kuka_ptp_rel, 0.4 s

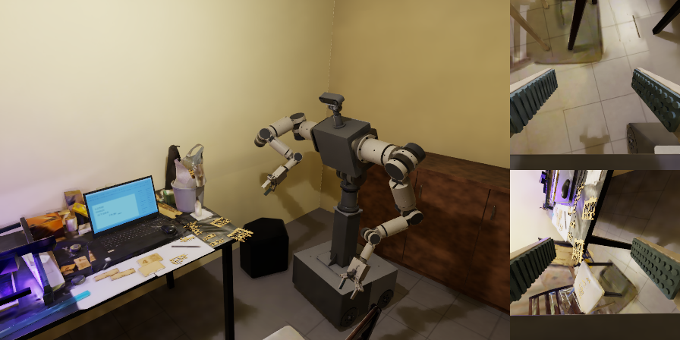R joints 4 92 129 108 3 -96 28, 565 -145 126, 86 13 -50, -41 -41 -81, 76. L joints -82 -89 109 -100 26 42 -29, 438 435 -238, 52 1 -85, -1 -100 -2, 75. Base. Camera 1503 1381 911, -47 -81 -34, -87 50 0

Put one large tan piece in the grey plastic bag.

SET_base({forward 17.7, left 8.5, turn_left 0.99})
